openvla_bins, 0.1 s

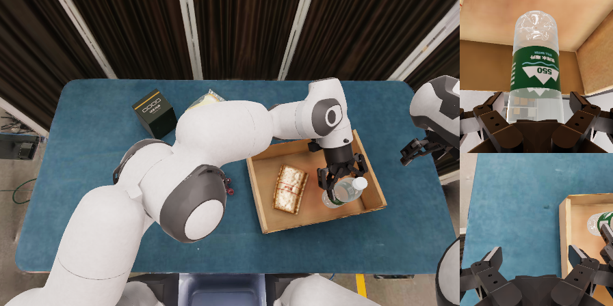R 516 16 719, 4 55 84, -98 18 -7, 85. L 340 113 773, 30 92 27, 93 -35 15, 85. Camera 885, 1 -36 -93

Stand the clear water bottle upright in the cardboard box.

128 128 128 128 128 128 254 126 122 126 128 128 128 254
